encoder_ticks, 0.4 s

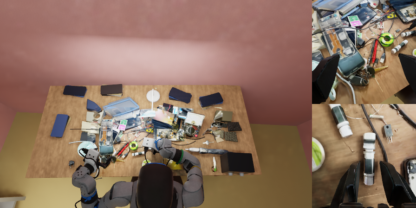R joints -51 -12 52 -9 -7 81 53, 232 30 19, 5 38 -93, 99 -16 -1, 28. L joints 22 43 70 -49 -13 75 -83, 166 270 169, 73 -34 -60, -39 -92 4, 82. Camera 11 16 1092, 43 1 -90, 4 -100 1
1470,1914,2637,1941,1974,2966,2656,28,2294,2535,2839,1495,1899,2896,1102,82

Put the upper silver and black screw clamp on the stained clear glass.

1481,1919,2640,1961,1971,2938,2646,26,2294,2535,2839,1495,1899,2896,1102,82
